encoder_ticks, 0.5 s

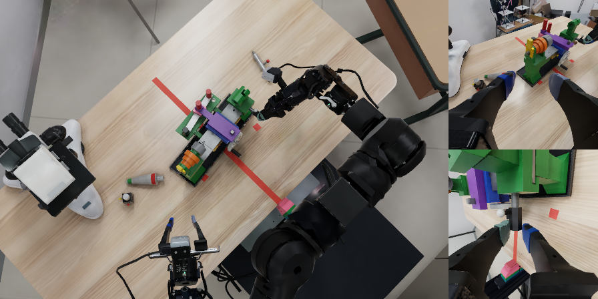R joints 9 24 -2 72 68 14 -64, 286 -116 108, 25 69 -67, 7 -71 -70, 16. L joints 46 -59 -11 93 -30 -30 -36, 215 238 218, 75 -61 -26, -63 -78 0, 44. Camera 67 239 1402, 17 -16 -97, -69 -72 0
2148,2323,2029,2871,2820,2212,1323,16,2576,1375,1922,3107,1708,1708,1633,44

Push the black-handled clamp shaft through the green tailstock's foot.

2206,2311,2010,2813,2806,2214,1319,12,2576,1375,1922,3107,1708,1708,1633,44
